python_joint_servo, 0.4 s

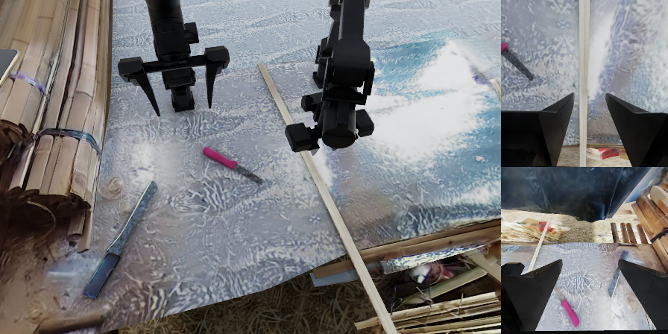R joints 1 70 74 -45 1 0, 349 -227 289, 76 0 -65, 1 -100 1, 86. L joints -24 123 108 -82 1 154, 354 71 99, -12 3 -99, -3 100 3, 48. Camera 824 -221 690, -61 15 -78, 24 97 0
right.servo_j([0.017, 1.220, 1.289, -0.785, 0.012, -0.008])
right.gripper.move(0.086)
left.servo_j([-0.420, 2.149, 1.886, -1.426, 0.022, 2.695])
left.gripper.move(0.048)

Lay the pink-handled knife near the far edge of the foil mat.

left.servo_j([-0.428, 2.115, 1.855, -1.411, 0.010, 2.687])
left.gripper.move(0.049)
